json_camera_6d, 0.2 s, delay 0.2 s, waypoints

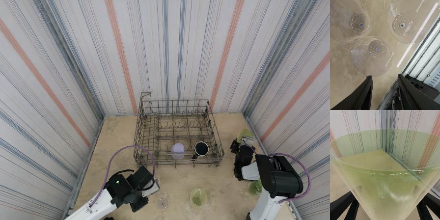R 476 195 908, 46 -48 74, 89 30 -35, 72. L -107 394 670, 14 58 80, 50 65 -56, 34. Camera 898, -3 -70 -72
{"right": {"position": [0.476, 0.195, 0.908], "rotation": [0.057, -0.820, -0.569, 0.886, 0.304, -0.349], "gripper": 0.072}, "left": {"position": [-0.107, 0.394, 0.670], "rotation": [0.852, -0.484, 0.201, 0.505, 0.653, -0.564], "gripper": 0.034}}

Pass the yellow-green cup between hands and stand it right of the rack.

{"right": {"position": [0.481, 0.206, 0.914], "rotation": [0.055, -0.807, -0.588, 0.875, 0.322, -0.360], "gripper": 0.032}, "left": {"position": [-0.107, 0.394, 0.670], "rotation": [0.852, -0.480, 0.208, 0.506, 0.654, -0.563], "gripper": 0.034}}
